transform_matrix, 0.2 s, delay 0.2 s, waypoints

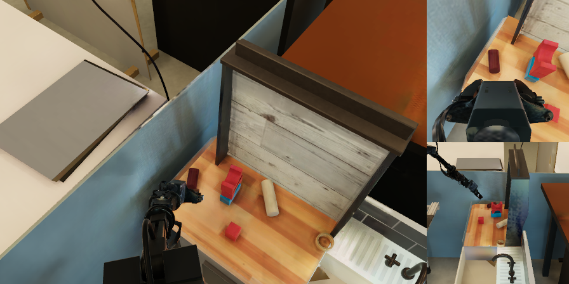R 282 247 103, 58 22 -79, 45 -89 9, 46. Camera 35 -24 843, 44 34 -83, 60 -80 0
matrix: 0.679 0.453 0.578 0.282 0.406 -0.887 0.219 0.247 0.612 0.086 -0.786 0.103; gripper: 0.046

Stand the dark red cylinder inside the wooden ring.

matrix: 0.663 0.492 0.564 0.300 0.404 -0.870 0.284 0.272 0.630 0.039 -0.776 0.069; gripper: 0.045
